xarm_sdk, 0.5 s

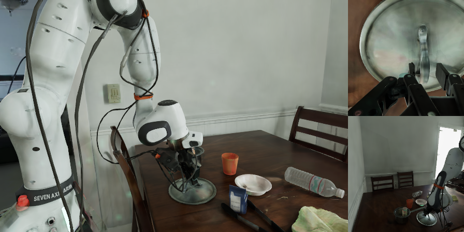R 459 -115 47, 28 -5 -96, 23 97 1, 36. Camera -127 -606 482, 70 68 -21, 69 -72 -4
arm.set_servo_cartesian([459.0, -114.6, 47.0, 179.2, 16.5, 166.7])
arm.set_gripper_position(343)

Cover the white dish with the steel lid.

arm.set_servo_cartesian([462.8, -118.0, 47.7, 179.6, 18.0, 167.1])
arm.set_gripper_position(348)
